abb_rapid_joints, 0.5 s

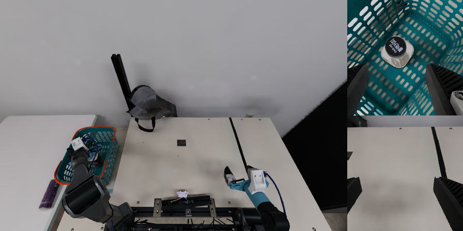R joints -4 10 -20 10 42 -8, 184 -264 315, 88 8 -47, 7 -100 -4, 95. L joints 41 90 -54 -2 26 3, 297 542 221, 41 35 -84, 65 -76 0, 71. Camera -61 52 1014, 64 0 -77, 0 -100 0
T_ROB_R: MoveAbsJ [-3.9,10.3,-19.6,9.6,42.2,-8.0], vmax, fine, tool0;
T_ROB_R: g_MoveTo 95.0;
T_ROB_L: MoveAbsJ [40.7,89.6,-53.9,-2.3,25.9,3.3], vmax, fine, tool0;
T_ROB_L: g_MoveTo 70.8;

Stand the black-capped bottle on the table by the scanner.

T_ROB_L: MoveAbsJ [41.3,91.2,-54.6,-3.1,24.3,3.6], vmax, fine, tool0;
T_ROB_L: g_MoveTo 69.7;
